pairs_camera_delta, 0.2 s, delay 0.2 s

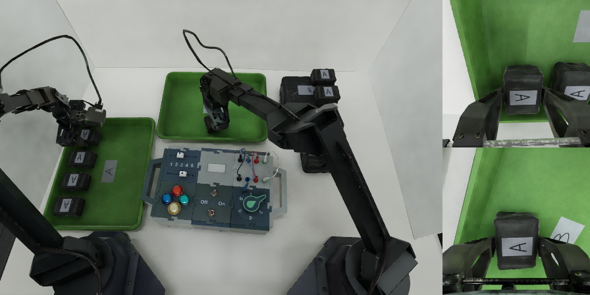R -19 -87 842, 2 45 89, -32 -84 43, 53. L -445 -38 825, 2 44 90, -1 90 -44, 52. Camera 746, -2 -44 -90

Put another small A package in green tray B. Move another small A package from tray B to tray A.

R: position x=+0 y=+0 z=+0 grip=+13 | L: position x=+0 y=+1 z=+1 rotation rx=-0.1 ry=+0.0 rz=+0.0 grip=+12
